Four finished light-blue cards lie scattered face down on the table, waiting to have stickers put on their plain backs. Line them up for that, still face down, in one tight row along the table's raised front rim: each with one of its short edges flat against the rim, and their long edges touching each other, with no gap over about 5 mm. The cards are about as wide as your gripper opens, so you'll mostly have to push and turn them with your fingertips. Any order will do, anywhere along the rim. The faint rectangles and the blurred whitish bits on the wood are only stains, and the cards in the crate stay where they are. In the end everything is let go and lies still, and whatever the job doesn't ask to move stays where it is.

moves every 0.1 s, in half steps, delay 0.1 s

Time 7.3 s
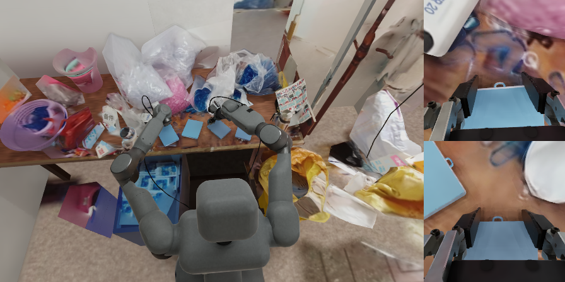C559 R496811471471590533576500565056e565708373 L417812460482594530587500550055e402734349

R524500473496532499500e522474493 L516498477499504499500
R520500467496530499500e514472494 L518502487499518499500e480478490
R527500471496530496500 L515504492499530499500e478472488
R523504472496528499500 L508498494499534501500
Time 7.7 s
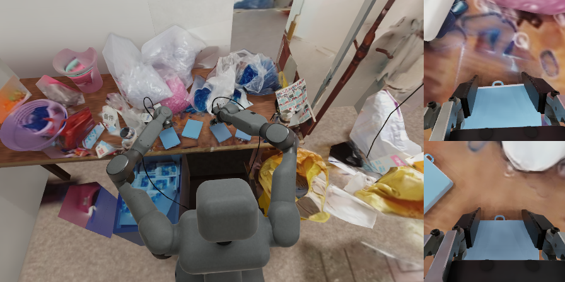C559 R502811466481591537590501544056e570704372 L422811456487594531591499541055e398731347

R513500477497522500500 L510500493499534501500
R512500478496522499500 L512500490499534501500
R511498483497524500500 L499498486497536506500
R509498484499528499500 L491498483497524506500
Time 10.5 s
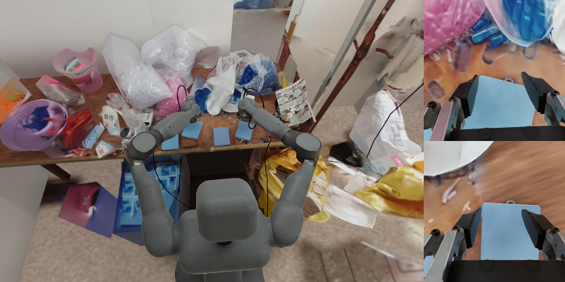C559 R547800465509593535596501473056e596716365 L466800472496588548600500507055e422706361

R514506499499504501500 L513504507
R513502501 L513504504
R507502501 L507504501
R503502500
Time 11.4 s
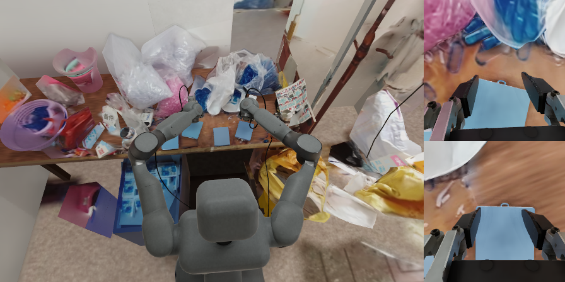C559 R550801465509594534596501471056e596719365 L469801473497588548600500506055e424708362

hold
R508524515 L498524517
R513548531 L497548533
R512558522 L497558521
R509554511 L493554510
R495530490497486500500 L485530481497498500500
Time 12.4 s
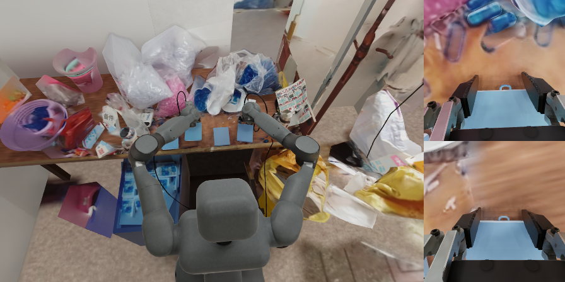C559 R549812465503595532599501488056e597722364 L464812469496589545600500508055e421712361

R488498481497472500500 L510500439491502498500
R491498481497478500500 L512500451493502499500
R499498480500486497500 L510496466496502499500
R504476487500492497500 L505496474
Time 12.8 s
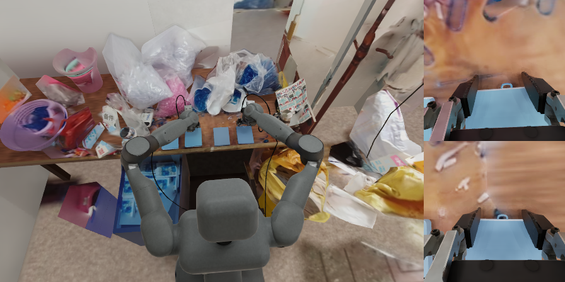C559 R546811461497595531600502505056e599716363 L464812459497592540600500507055e415711359

R498454490e494432497 L503496479496500499500
R508460491498482496500 L505472486
R514476494498466493500 L505450491
R535488491497468489500e433380499 L491442481504506498512
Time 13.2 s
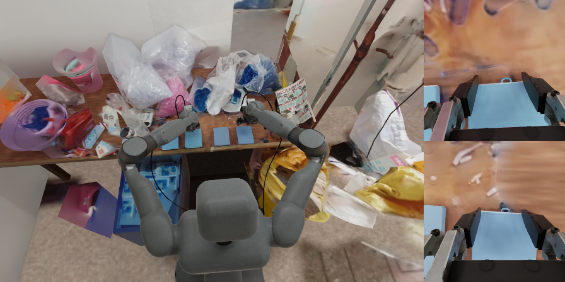C559 R544805459493595530599504512056e598704362 L464810456497592538600500508055e413709358

R544486497500474489500 L476440470511510500512e432476456
R532490497500478492500 L473452462508510500509e433482455
R520494494497476494504e472466498 L483452460508512497516
R515492495498474496500 L479446461510512498514
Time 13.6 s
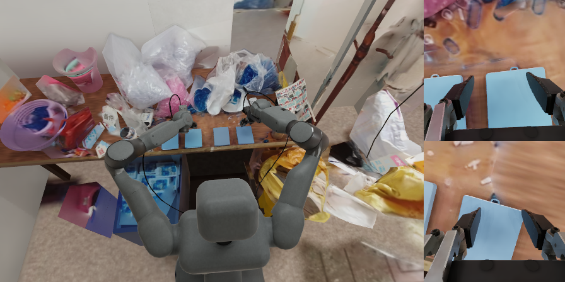C559 R548804457491596525593499536056e588686362 L459798450499590543600500502068e402704350

R523490499500478494500 L477450463508510500509
R515492495498478496500e479480499 L480452463510512498516
R514492494498474496500e470476500 L474450457511512500514
R520492496500476494500 L474454460508510500510e457470444
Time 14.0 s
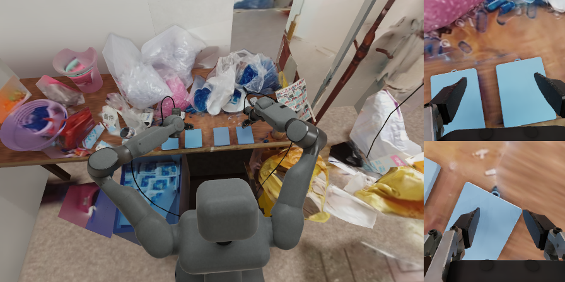C559 R550803455489597522585498553059e584683362 L453788443503587550600499495087e391700339

R520494496498478496505 L480454460508512500510e461470442
R514494494498474496505e473486503 L469450460510512501508
R513494495498476496500e466486504 L471456460508510500506
R521494495498476493500 L474454460508510500500
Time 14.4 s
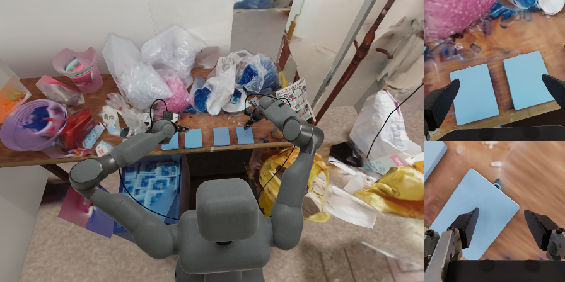C559 R552802453487598518573497568063e580681362 L447778436507583556599500487099e381696326

R520494496498476496500 L476454459508510500500
R514494497498478496500 L477456463507508498500e472488436
R510498498500488497500 L489474476504506498500e487480461
R511500494497480497505 L495490490
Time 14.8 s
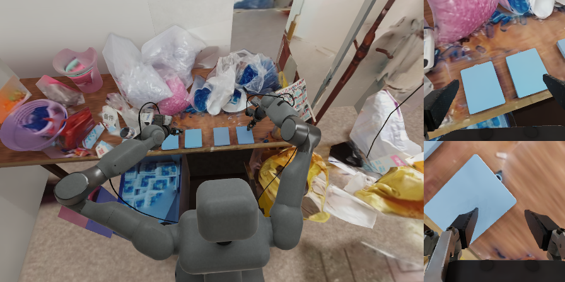C559 R555801453487598515561496579063e578680363 L442769429512580559598500482100e375696314

R515500487496466496505e489506506 L498500496
R519500491497464494505
R521500489495464493500 Le508476500
R521502489495464493500 Le508470500
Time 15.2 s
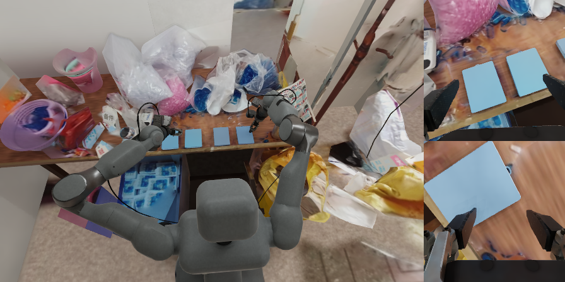C559 R557801450487599509541498591068e576681364 L442769429512579560598500481100e375694313

R519502491497464494500e509516505
R519502491497466494500e514516505
R510500493497470497500
R505500494499476499500 Le511470502
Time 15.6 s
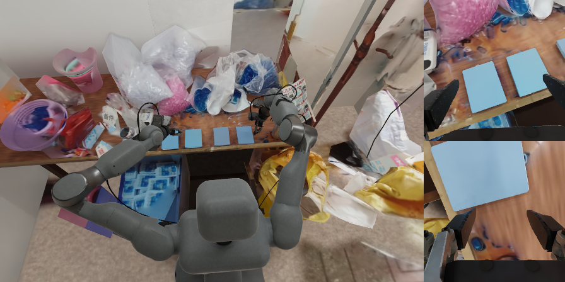C559 R561801447489599503516499599069e577684365 L442769429512579560598500481100e375691313

R508502494497478497500 Le514464502
R514502491496474496500
R512502492498476496500
R508502497500488497500e510506501
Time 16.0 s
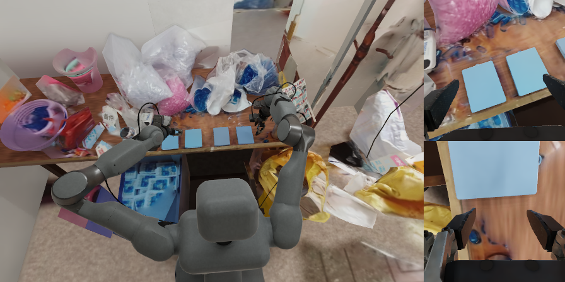C559 R562801446491600499497501600069e576686366 L442769429512579560598500481100e377688313

Re511506500 Le507482501
Le507484501
hold
hold
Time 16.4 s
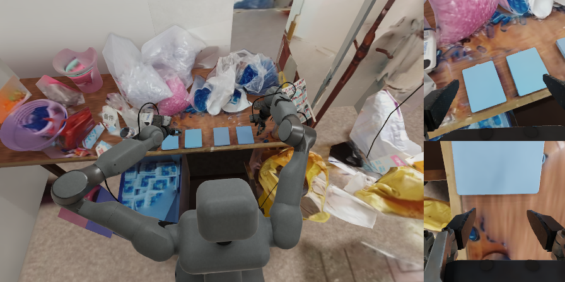C559 R563802446491600499494501600069e577687366 L442769429512579560598500481100e377686313

hold
R493522499
R486544498
R487554496
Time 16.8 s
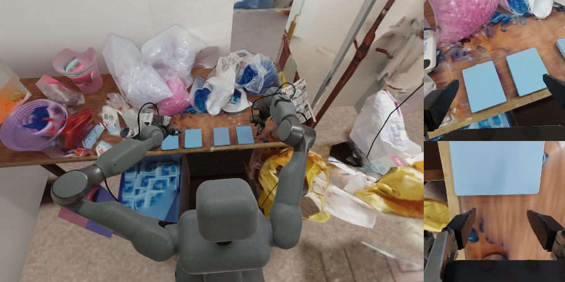C559 R563803446492600499494500600069e577688366 L442769429512579560598500481100e377686313

R493550496
R472528496e504518504
R446508494e499504501
R428498493
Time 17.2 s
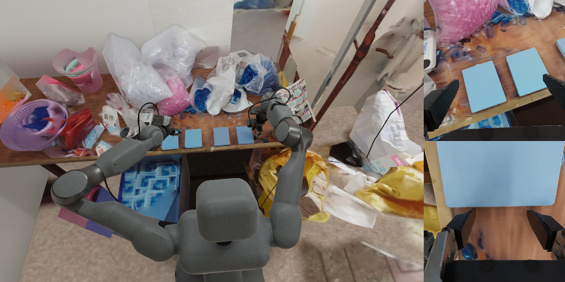C559 R559812445493600499495501600069e576693368 L442769429512579560598500481100e377686313

R435498491
R447496492
R456496495
R459498495e501504501
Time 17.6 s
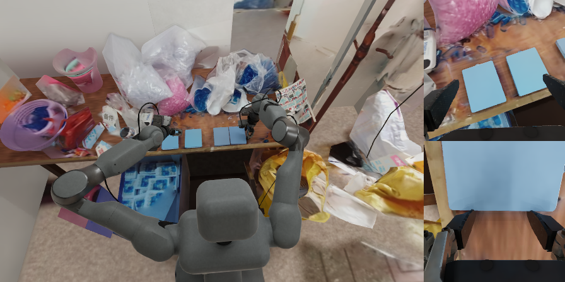C559 R547812444492600498494501600069e573692369 L442769429512579560598500481100e377686313

R456498495e504506501
R453500492
R459502492
R459502492
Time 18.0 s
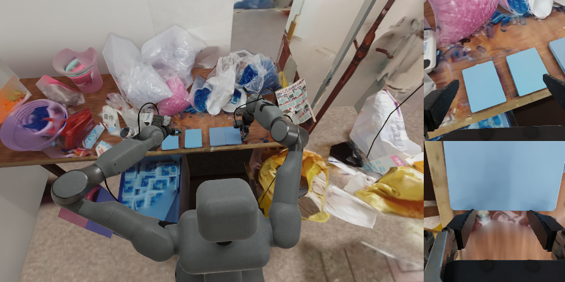C559 R540812443492600499494501600069e572692369 L442769429512579560598500481100e377686313

R457500493
R457500493e500510503
R457500493e504514504
R454502491
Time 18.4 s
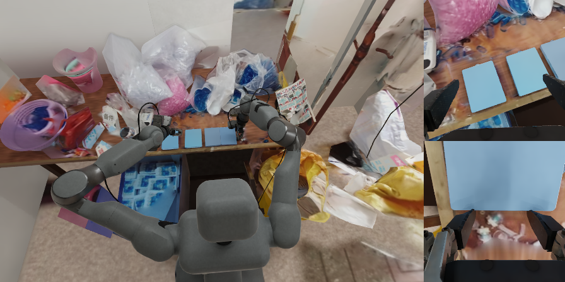C559 R533812442493600499494500600069e570693369 L442769429512579560598500481100e377686313

R457502490
R457502490
R457502490
R459500492e499516504
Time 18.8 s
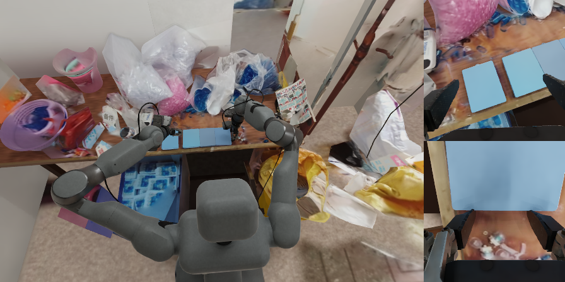C559 R524812441492600499494501600069e568694370 L442769429512579560598500481100e377686313

R460500493e503520506
R461500492
R470500494
R487474499
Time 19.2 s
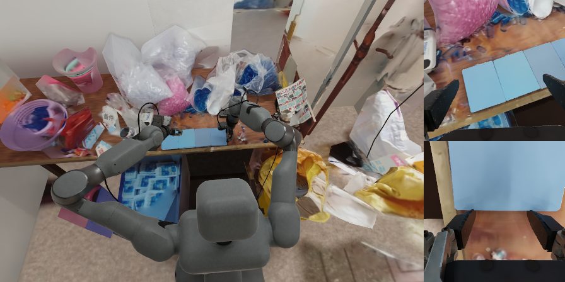C559 R518812440492600499494501600069e568696371 L442769429512579560598500481100e377686313

R497448500
R510430498503514506512e550468481
R517430491503528511512e578464474
R518434481501530514519
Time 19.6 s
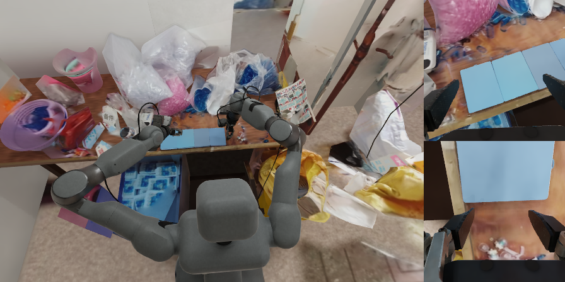C559 R518804440491600500499500600073e571692369 L442769429512579560598500481100e377686313

R512434478502528513513
R513434480503530511517
R515434478502530513511
R515434478502528513507e549452453
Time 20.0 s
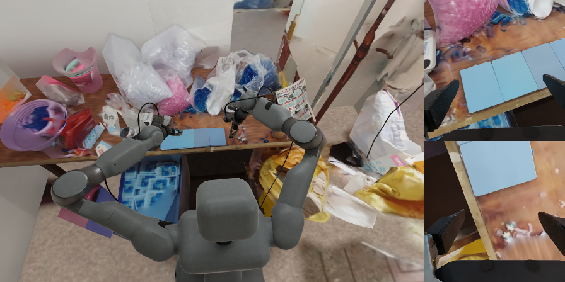C559 R523789436481598505526500597096e587684361 L442769429512579560598500481100e377686313

R518434481503530511500e533438449
R516462488502516504500
R510490493
R501502496
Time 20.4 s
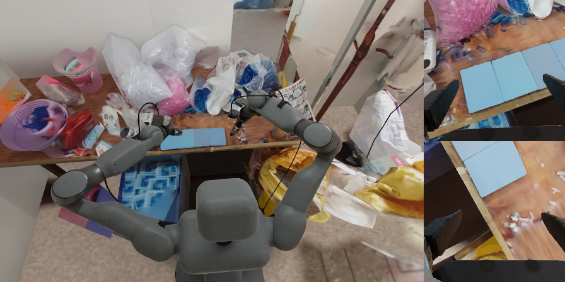C559 R526779434476597509541501591100e594676354 L442769429512579560598500481100e377686313

hold
hold
hold
hold
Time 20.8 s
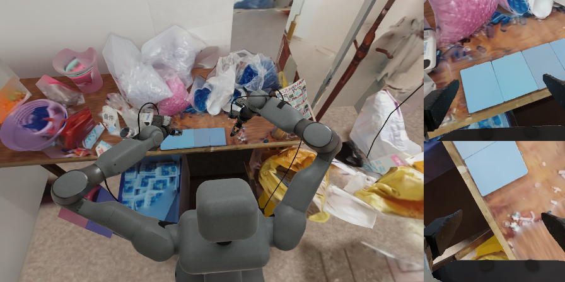C559 R526779433476597509541502591100e594676354 L442769429512579560598500481100e377686313

hold
hold
hold
hold
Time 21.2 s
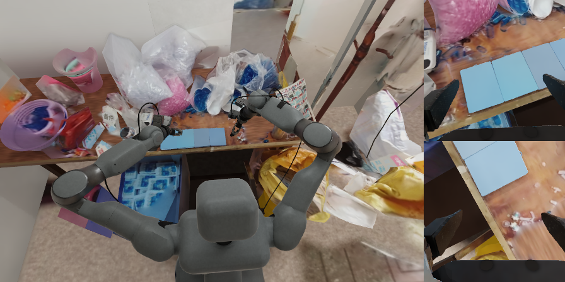C559 R526779433476597509541501591100e594676354 L442769429512579560598500481100e377686313

hold
hold
hold
hold
